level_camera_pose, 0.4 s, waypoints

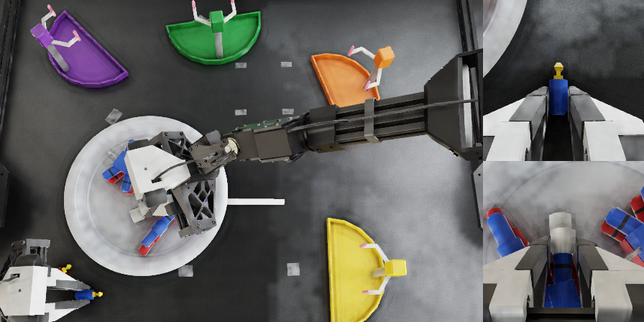R -140 765 152, -66 71 -23, -35 -2 94, 19. L -238 788 19, 65 76 3, 6 0 -100, 13. Camera 802, 0 96 28, 100 0 0
R465691288434571477465498594019 L440697255565576503506500400013

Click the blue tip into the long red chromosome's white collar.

R466695287436573476464499593000 L440693255565576504506500400000
